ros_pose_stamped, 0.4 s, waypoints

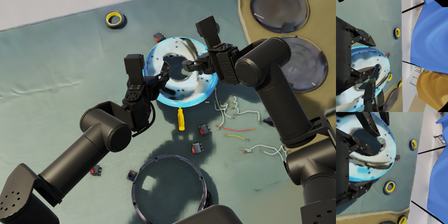R 595 -247 50, 56 10 -82, 18 -98 0, 82. L 604 -97 66, 72 -41 -56, -37 -91 20, 73. Camera 139 11 1044, 30 -10 -95, -32 -95 0
right_pose: {position: {x: 0.5950, y: -0.2472, z: 0.0501}, orientation: {x: -0.950, y: -0.085, z: -0.298, w: 0.028}}
right_gripper: {position: 0.0822}
left_pose: {position: {x: 0.6040, y: -0.0975, z: 0.0664}, orientation: {x: 0.873, y: -0.124, z: 0.438, w: 0.174}}
left_gripper: {position: 0.0728}

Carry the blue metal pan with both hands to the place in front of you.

right_pose: {position: {x: 0.5370, y: -0.1026, z: 0.0480}, orientation: {x: -0.951, y: -0.084, z: -0.297, w: 0.028}}
right_gripper: {position: 0.0412}
left_pose: {position: {x: 0.5455, y: 0.0477, z: 0.0638}, orientation: {x: 0.874, y: -0.122, z: 0.436, w: 0.175}}
left_gripper: {position: 0.0379}
